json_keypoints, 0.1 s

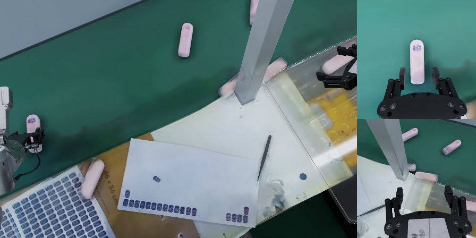R 363 -419 234, 75 32 -58, 40 -92 0, 70. L 572 232 68, 55 -15 -82, -27 -96 0, 45. Camera 121 56 1049, 31 -15 -94, -44 -90 0
{"right": {"points": [273.3, -458.1, 302.6, 345.5, -378.0, 233.4, 381.3, -460.4, 233.7]}, "left": {"points": [505.5, 250.7, 167.0, 562.7, 201.0, 68.4, 580.4, 263.5, 68.6]}}

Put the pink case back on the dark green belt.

{"done": true}
